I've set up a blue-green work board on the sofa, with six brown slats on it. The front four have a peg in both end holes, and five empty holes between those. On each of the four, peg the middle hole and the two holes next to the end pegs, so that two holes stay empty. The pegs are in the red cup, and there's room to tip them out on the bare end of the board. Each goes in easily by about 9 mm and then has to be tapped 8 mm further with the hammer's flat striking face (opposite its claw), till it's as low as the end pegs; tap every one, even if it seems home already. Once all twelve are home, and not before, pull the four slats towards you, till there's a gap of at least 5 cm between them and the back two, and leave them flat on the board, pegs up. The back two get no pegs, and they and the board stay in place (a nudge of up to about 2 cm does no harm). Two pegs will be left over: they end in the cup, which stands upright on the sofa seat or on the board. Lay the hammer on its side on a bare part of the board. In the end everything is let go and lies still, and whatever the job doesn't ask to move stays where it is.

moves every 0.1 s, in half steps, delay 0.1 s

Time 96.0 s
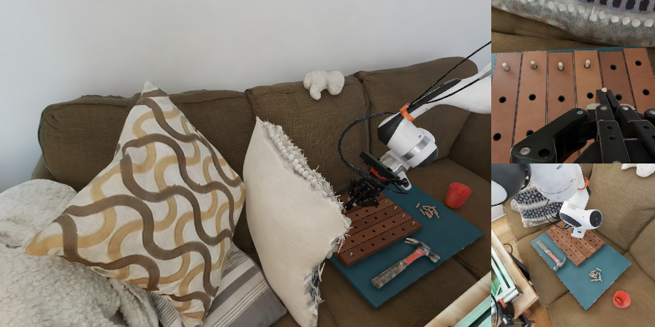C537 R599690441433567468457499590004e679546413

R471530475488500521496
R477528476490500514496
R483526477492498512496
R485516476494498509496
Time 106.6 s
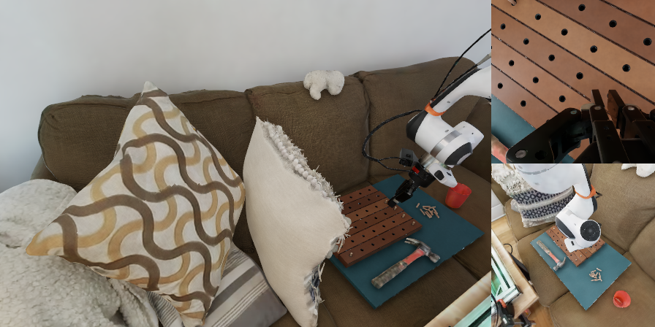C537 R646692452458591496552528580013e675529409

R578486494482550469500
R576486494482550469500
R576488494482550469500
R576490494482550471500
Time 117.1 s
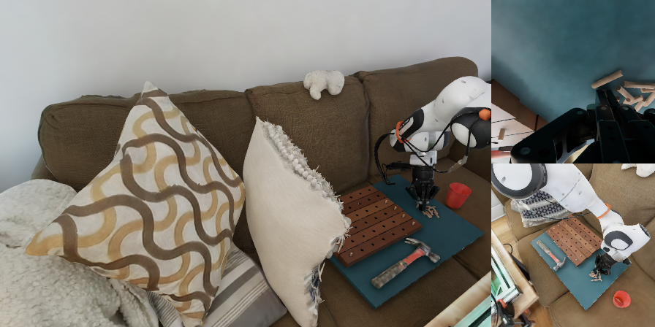C537 R685707463507584446599501515004e652571412

R433396468512470530496
R421390456513468536496
R415398447516468540496
R416408442516468542496
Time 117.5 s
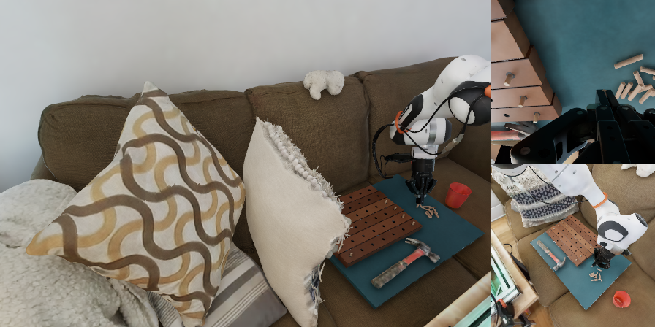C537 R677698462503588453595512530004e646557411

R420426442516466542496
R422440443516466542496
R425454447518466543496
R428462452518466543496
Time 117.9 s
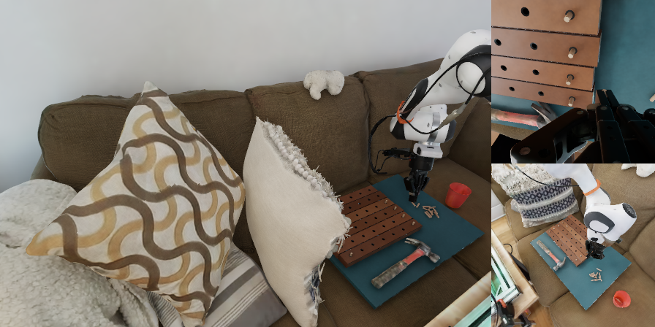C537 R664692456493592461583527549004e642542408

R429466456518468541496
R430470460518468543496
R432470464520468543496
R435470467520468543496
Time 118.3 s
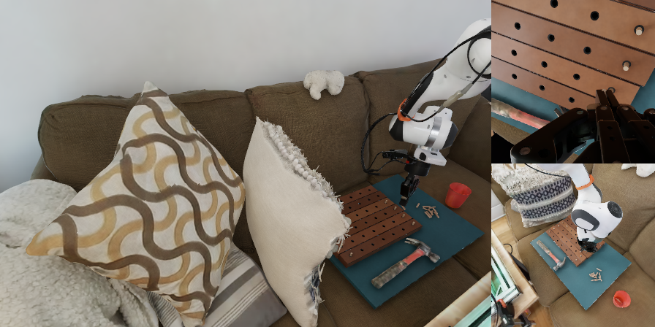C537 R652692450482593468566536566004e644535407

R435472467520468543496
R435472469520468543496
R435474469520468543496
R438476471520466541496
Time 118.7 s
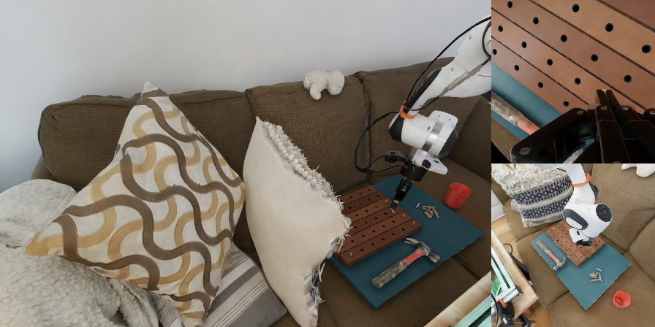C537 R641691446468591473545540580004e648531407

R438478471520466541496
R438480471520468541496
R438482471520468541496
R440482471520468541496
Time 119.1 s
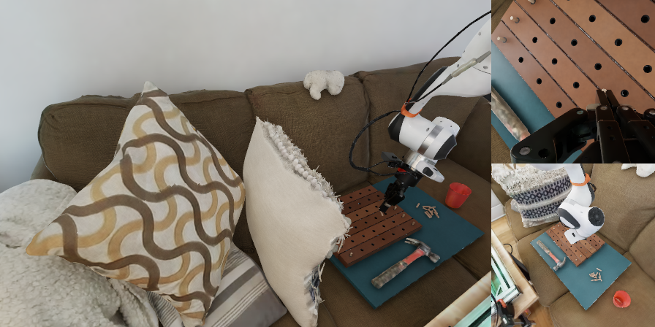C537 R628690441454585475517537591004e654529408

R440484473520468541496
R440486473520468541496
R438490471520468541496
R437494469518468541496
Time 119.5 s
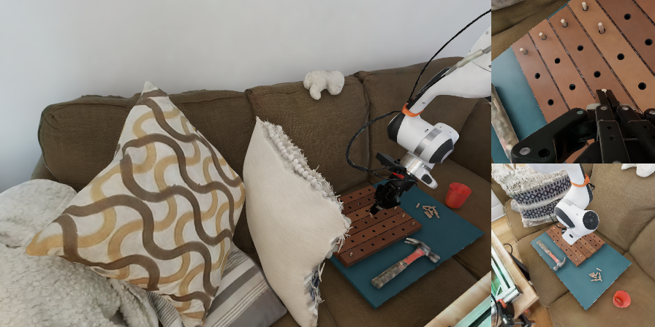C537 R619689437445579475497528596004e658530408

R435500469516468544496
R435502469516468544496
R438510475516468544496
R442518482516470544496
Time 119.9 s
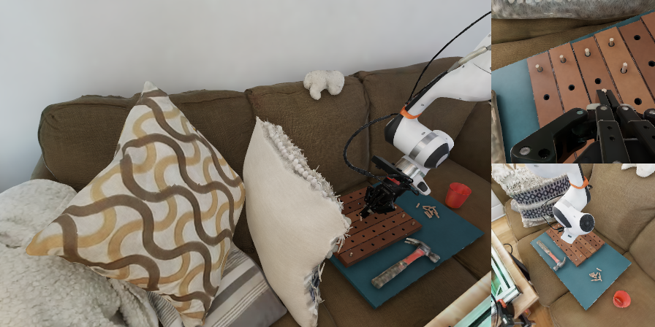C537 R607688431435570470471514595004e661533410

R460520493510480533496
R473530497507484529496
R480534500505486526496
R484536499505486526496
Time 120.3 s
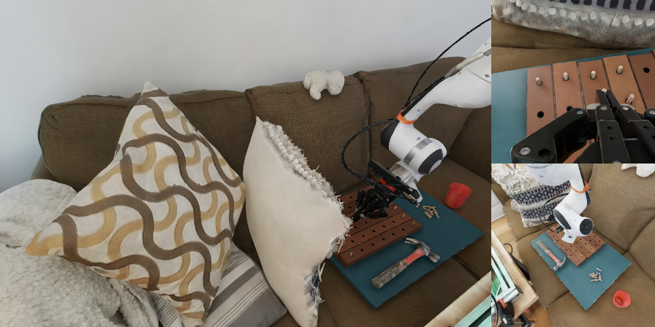C537 R602690429430564468462505592004e663538412

R490536500504488522496
R496534501501490516496
R502530502498494511496
R504526501495496507496
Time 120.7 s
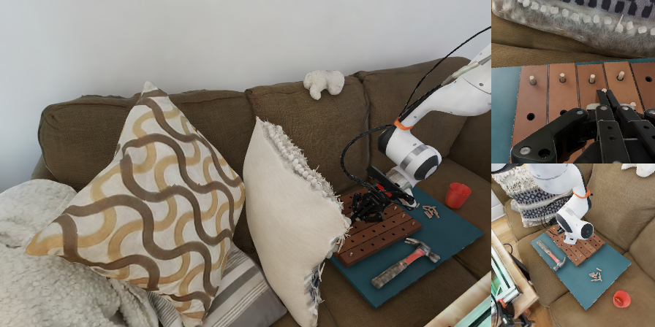C537 R600694429428561466457499590004e664544413

R506522501495498507496
R508518499495498507496
R508516499495498505496
R510514498495498505496
